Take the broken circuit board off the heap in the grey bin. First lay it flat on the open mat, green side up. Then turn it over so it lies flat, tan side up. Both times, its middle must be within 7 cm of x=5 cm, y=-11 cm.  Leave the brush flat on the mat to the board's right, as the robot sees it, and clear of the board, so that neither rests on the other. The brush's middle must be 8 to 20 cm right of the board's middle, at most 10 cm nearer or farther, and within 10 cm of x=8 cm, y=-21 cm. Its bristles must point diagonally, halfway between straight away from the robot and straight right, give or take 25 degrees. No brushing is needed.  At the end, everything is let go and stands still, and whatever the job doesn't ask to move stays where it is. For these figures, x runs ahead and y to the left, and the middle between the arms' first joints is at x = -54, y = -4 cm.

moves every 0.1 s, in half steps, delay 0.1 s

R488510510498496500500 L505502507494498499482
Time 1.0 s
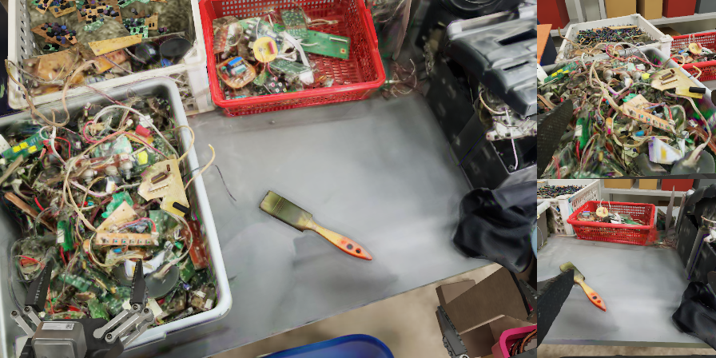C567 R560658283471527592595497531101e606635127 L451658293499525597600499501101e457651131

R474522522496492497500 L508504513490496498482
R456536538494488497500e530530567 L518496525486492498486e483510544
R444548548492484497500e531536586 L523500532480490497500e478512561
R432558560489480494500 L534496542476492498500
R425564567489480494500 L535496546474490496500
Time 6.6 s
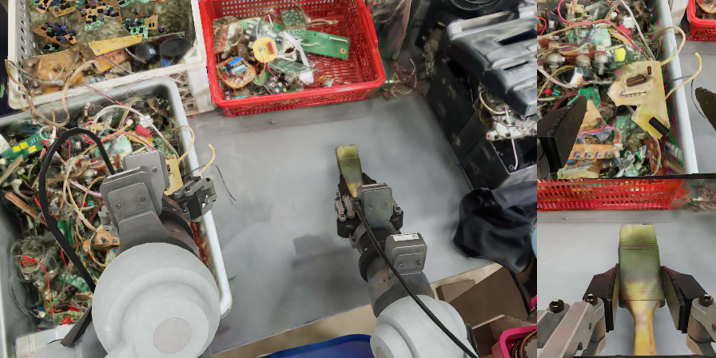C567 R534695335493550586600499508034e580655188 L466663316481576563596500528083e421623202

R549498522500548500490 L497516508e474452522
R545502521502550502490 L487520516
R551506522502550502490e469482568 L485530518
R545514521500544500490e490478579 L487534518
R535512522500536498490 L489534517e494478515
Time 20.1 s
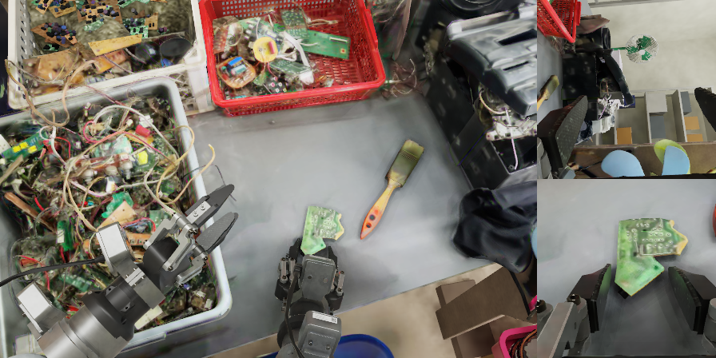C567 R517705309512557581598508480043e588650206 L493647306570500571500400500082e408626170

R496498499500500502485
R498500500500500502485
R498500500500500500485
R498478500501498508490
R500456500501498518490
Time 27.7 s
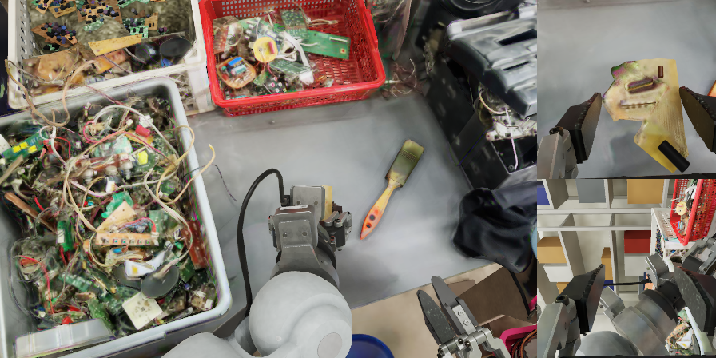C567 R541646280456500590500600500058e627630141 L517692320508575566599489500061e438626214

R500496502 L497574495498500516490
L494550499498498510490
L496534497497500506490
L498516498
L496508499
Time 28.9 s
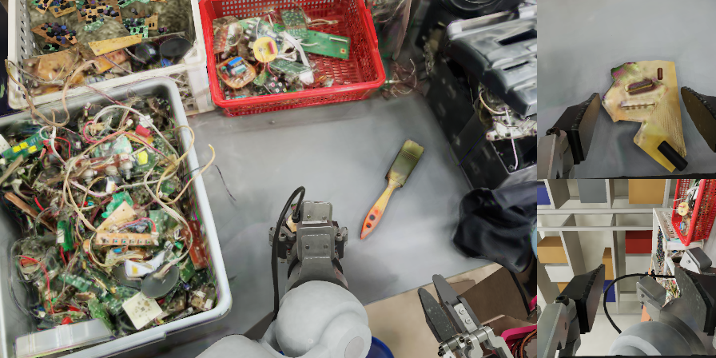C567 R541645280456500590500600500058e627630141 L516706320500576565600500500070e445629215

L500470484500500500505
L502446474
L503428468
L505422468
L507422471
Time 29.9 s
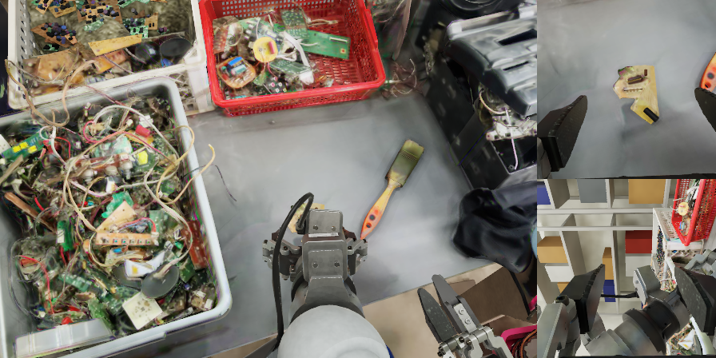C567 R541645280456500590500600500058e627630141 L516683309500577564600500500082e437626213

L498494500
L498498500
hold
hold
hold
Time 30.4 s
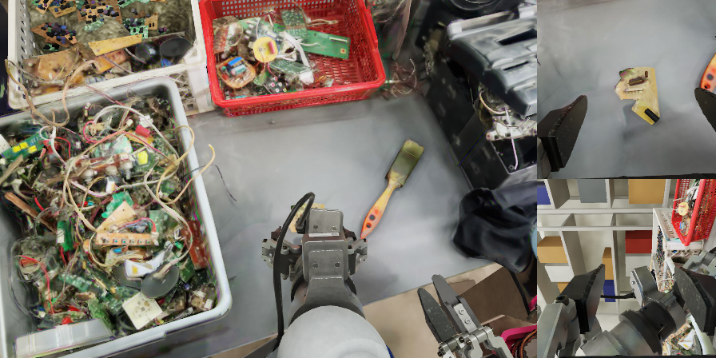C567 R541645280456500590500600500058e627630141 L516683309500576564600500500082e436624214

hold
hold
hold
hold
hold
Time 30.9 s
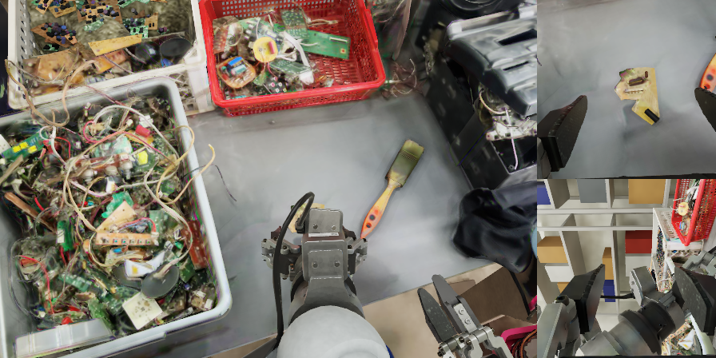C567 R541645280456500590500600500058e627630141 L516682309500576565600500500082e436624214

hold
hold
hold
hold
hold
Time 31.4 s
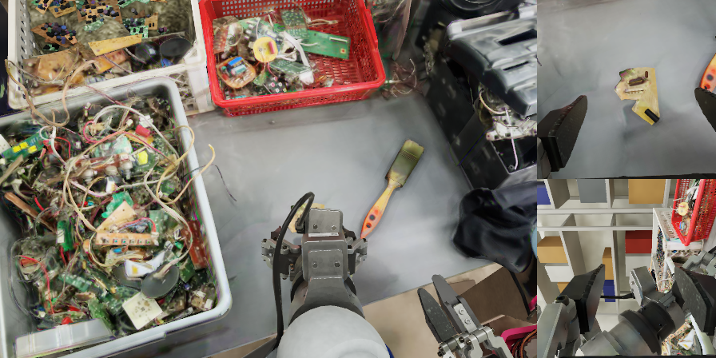C567 R541645280456500590500600500058e627630141 L516682309500576565600500500082e436624214

done
